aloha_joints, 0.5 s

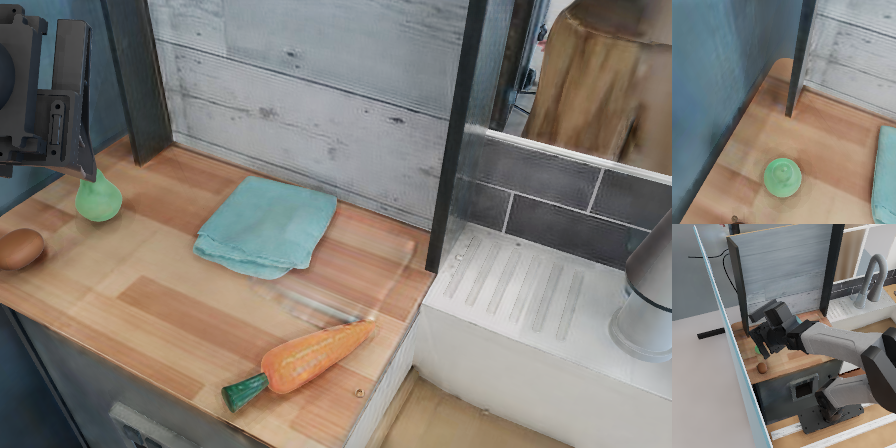R joints 24 63 30 -11 0 0, 258 115 92, 66 29 -70, 41 -91 0, 66. Camera 45 -253 351, 67 35 -65, 47 -88 1
[0.420, 1.096, 0.522, -0.196, 0.001, -0.003, 0.89]

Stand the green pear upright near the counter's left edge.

[0.418, 1.084, 0.526, -0.202, -0.002, -0.004, 0.88]
